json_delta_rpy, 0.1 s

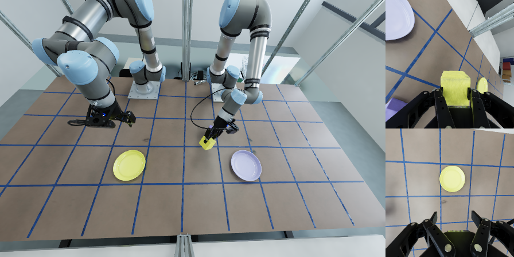R 570 -297 296, -5 -9 -99, 3 -100 9, 88. L 575 141 155, 44 -40 -80, 38 -73 57, 51. Camera 876 1 793, -52 7 -85, 1 100 7

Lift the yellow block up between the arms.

{"left": {"position": {"x": -4.3, "y": -19.4, "z": 4.2}, "rotation": {"roll": -1.9, "pitch": 0.5, "yaw": 0.1}, "grip": 0.12}}
